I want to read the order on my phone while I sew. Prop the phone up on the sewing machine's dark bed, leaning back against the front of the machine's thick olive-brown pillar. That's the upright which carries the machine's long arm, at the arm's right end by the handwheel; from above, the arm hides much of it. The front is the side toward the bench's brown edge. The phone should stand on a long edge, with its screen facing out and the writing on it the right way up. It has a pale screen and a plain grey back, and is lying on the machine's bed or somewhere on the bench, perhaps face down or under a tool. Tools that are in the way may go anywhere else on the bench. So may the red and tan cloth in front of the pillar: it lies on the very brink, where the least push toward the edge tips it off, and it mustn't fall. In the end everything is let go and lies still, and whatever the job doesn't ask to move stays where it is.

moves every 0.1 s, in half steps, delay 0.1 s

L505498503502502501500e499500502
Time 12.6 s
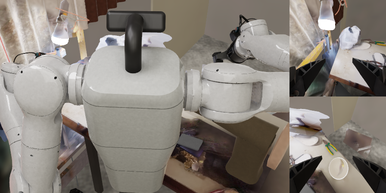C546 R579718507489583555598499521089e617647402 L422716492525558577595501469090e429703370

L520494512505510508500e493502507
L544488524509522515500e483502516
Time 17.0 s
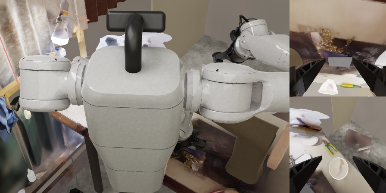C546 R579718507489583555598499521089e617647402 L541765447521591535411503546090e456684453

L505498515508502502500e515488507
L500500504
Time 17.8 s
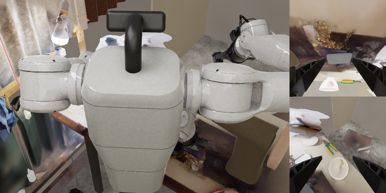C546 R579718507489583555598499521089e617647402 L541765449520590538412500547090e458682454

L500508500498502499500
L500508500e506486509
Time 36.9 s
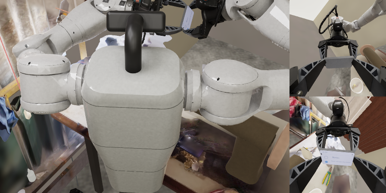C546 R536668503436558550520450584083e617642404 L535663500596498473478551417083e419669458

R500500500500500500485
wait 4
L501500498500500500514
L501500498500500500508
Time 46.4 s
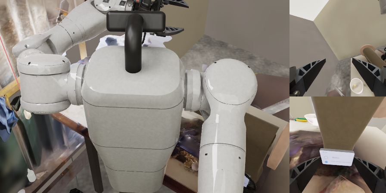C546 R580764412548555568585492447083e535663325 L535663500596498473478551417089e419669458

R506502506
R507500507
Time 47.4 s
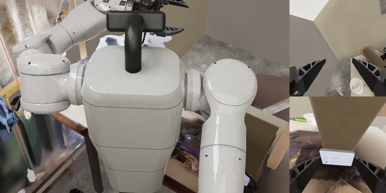C546 R581765414548555568585492447083e536664325 L535663500596498473478551417089e419669458

hold
R501504498
R499508497
R499510497
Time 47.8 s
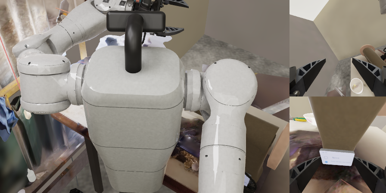C546 R581765413548555568584492447083e536665325 L535663500596498473478551417089e419669458

R500510500
R500508500
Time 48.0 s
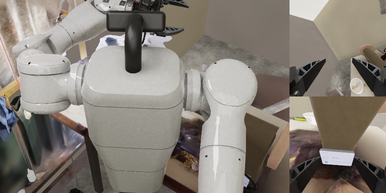C546 R581767413548555568584492447083e536665326 L535663500596498473478551417089e419669458

R500508500
R501510498
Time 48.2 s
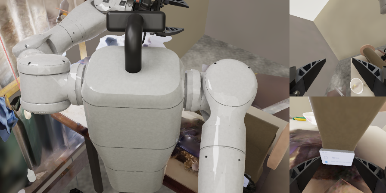C546 R581767414548555568584492447083e536666326 L535663500596498473478551417089e419669458

R500500500
R500500500500500500490
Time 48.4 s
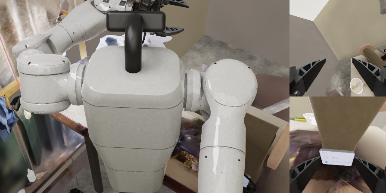C546 R581767414548554568584492447083e536666326 L535663500596498473478551417089e419669458

R499500497
hold
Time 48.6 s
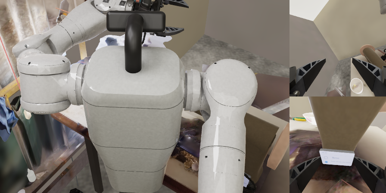C546 R581767414549554569584492447083e536666326 L535663500596498473478551417089e419669458

hold
hold
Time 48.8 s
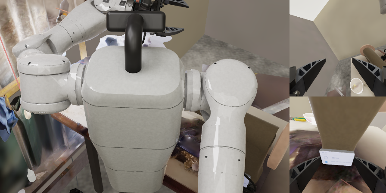C546 R581767414549554569584492447083e536666326 L535663500596498473478551417089e419669458

R498500499500500500514
R498500499500500500507
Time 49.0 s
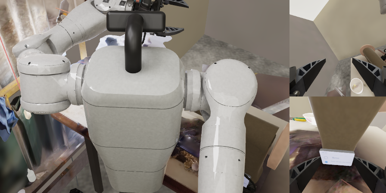C546 R581766414549554569584492447083e536666326 L535663500596498473478551417089e419669458

R500500500500500500506
hold
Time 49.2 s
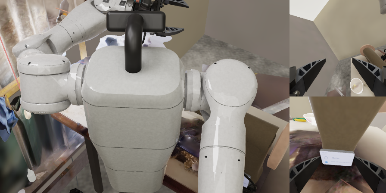C546 R581766414549554569584492447088e536666326 L535663500596498473478551417089e419669458

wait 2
R495494492
R491488485
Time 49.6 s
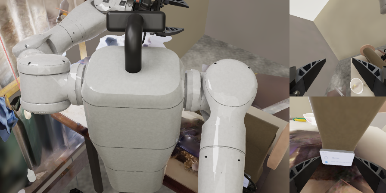C546 R581766413549554569584492447088e535665326 L535663500596498473478551417089e419669458

R483480478
R479474473
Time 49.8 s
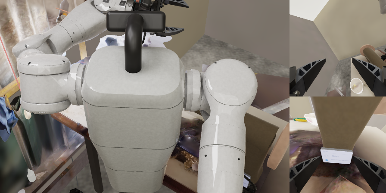C546 R579764411549554569584492447088e534662325 L535663500596498473478551417089e419669458

R475464468
R474460466
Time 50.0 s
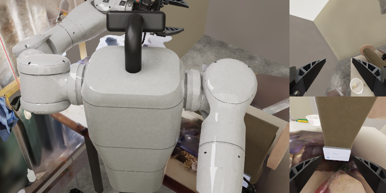C546 R577761408549554569584492447088e533658324 L535663500596498473478551417089e419669458

R477462469e503446488
R479466473e509452489
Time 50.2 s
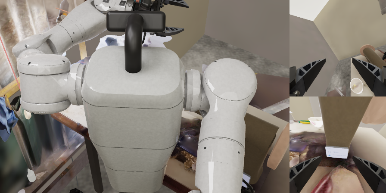C546 R575757404549554568584492446088e533652323 L535663500596498473478551417089e419669458

R487480487
R498494496
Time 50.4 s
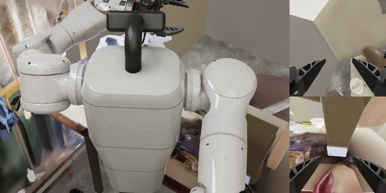C546 R573755402549554569584492447088e533649322 L535663500596498473478551417089e419669458

hold
hold
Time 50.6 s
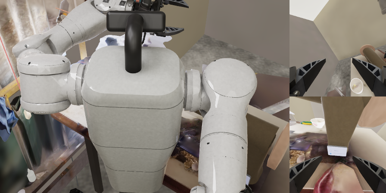C546 R573755403548554569584492447088e533649322 L535663500596498473478551417089e419669458

hold
hold
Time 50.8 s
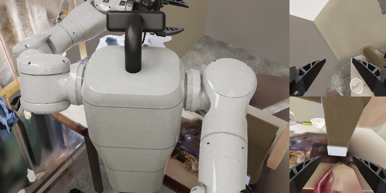C546 R573755403548554569584492447088e533649322 L535663500596498473478551417089e419669458

hold
hold
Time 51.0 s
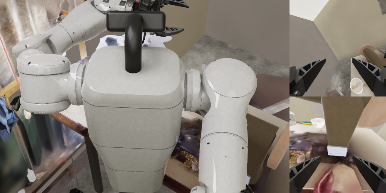C546 R573755403549554569584492447088e533649322 L535663500596498473478551417089e419669458

hold
hold
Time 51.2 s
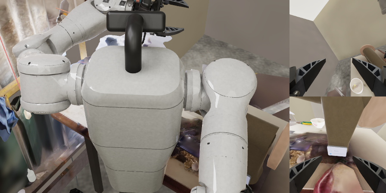C546 R573755403549554569584492447088e533649322 L535663500596498473478551417089e419669458

hold
hold
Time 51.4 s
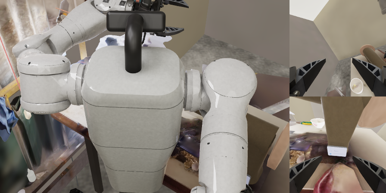C546 R573755403549554569584492447088e533649322 L535663500596498473478551417089e419669458

hold
hold
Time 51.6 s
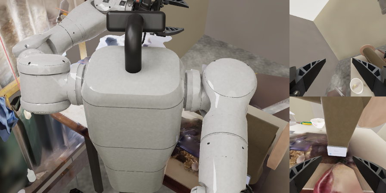C546 R573755403549554569584492447088e533649322 L535663500596498473478551417089e419669458

done
